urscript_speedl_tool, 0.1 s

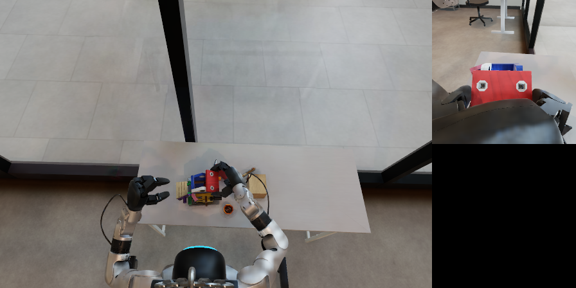R 3 948 323, -91 41 -5, -6 -1 100, 83, tips -24 36 130, -29 130 125, -51 43 53. L -146 803 249, 93 21 32, 12 -95 28, 63, tips 22 41 129, 20 109 127, 47 33 51. Camera 1110, 1 89 45, 100 -2 0

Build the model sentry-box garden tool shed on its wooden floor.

speedl(in_tool([-0.004, -0.001, 0.007, 0.00, 0.00, 0.00]), a=5) # right
rq_move(155) # right
set_thumb([0.000, 0.000, 0.000]) # right
set_index([0.000, 0.000, 0.000]) # right
set_middle([0.000, 0.000, 0.000]) # right
speedl(in_tool([0.000, 0.000, 0.000, 0.00, 0.00, 0.00]), a=5) # left
rq_move(76) # left
set_thumb([0.000, 0.000, 0.000]) # left
set_index([0.000, 0.000, 0.000]) # left
set_middle([0.000, 0.000, 0.000]) # left
